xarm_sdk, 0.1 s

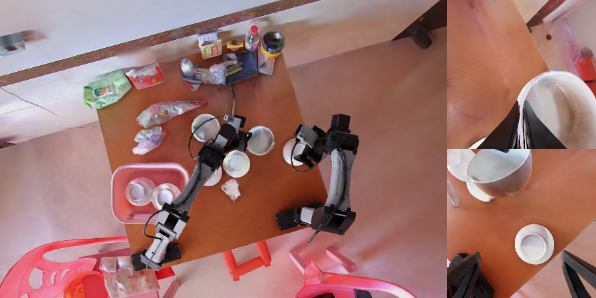R 270 -359 179, 15 45 -88, 70 -68 -22, 97. L 376 -184 116, 16 -75 -64, -49 -62 61, 7. Camera 255 -58 1461, 7 -1 -100, -27 -96 -1
right.set_servo_cartesian([270.1, -359.1, 178.6, -165.7, -24.7, 39.9])
right.set_gripper_position(840)
left.set_servo_cartesian([375.8, -184.4, 116.3, 136.1, -27.9, -13.7])
left.set_gripper_position(59)

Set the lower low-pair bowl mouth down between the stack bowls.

right.set_servo_cartesian([272.3, -329.7, 225.2, -167.7, -39.4, 42.9])
right.set_gripper_position(850)
left.set_servo_cartesian([362.3, -173.6, 155.9, 121.5, -19.8, -6.4])
left.set_gripper_position(0)
